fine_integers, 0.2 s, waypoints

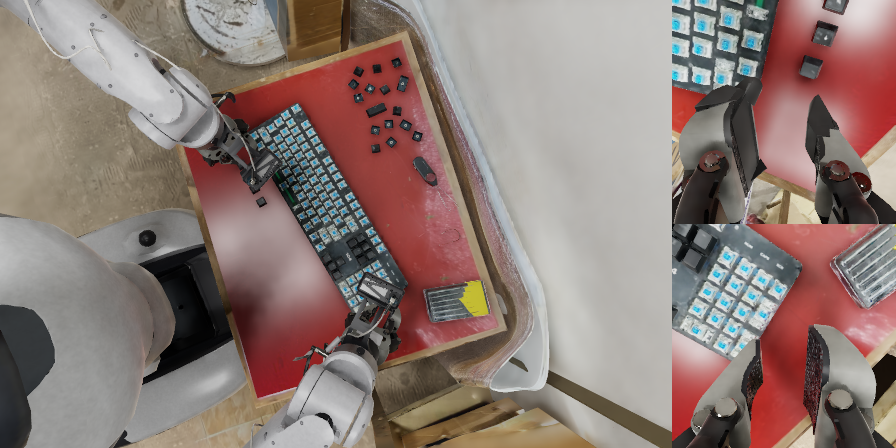R 425 -161 142, 51 27 -81, 63 -76 15, 24. L 298 214 96, 18 -14 -97, -91 -39 -11, 23. Camera 383 -48 1068, 3 7 -100, 92 -40 0
42493,-16107,14233,-27324,-10626,-9314,2351,29839,21384,9650,25820,-17210,3592,2316

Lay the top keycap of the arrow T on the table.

41756,-13065,13087,-26570,-13976,-7277,1867,32545,22130,12713,26938,-14535,5991,2256
